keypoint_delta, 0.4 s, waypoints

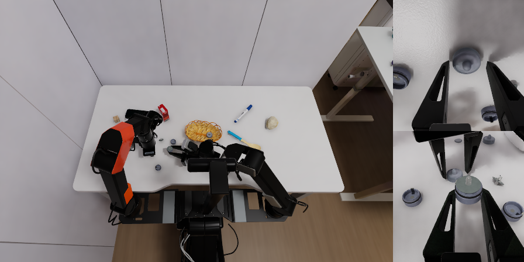R -106 883 398, -95 16 27, 27 0 96, 26. L -201 918 409, 0 100 -1, -15 1 99, 40. Camera 937, 1 87 49, 100 -1 0

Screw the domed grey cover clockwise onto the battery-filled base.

R500500500507500524493500476 L502494499506499460495500539
